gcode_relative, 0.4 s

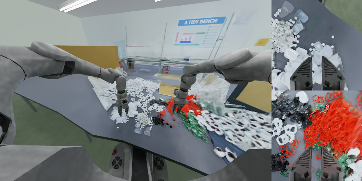R 310 -355 20, 0 1 -100, 5 -100 -1, 41. L 264 135 23, 0 0 -100, -38 93 0, 43. Base. Camera -239 28 561, 87 0 -50, 1 -100 1

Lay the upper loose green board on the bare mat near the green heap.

T1 G91 G1 X-1.1 Y-3.3 Z-1.7 A-0.3 B0.1 C-0.1 S43.0
T2 G91 G1 X0.0 Y0.0 Z0.0 A0.0 B0.0 C0.0 S44.1
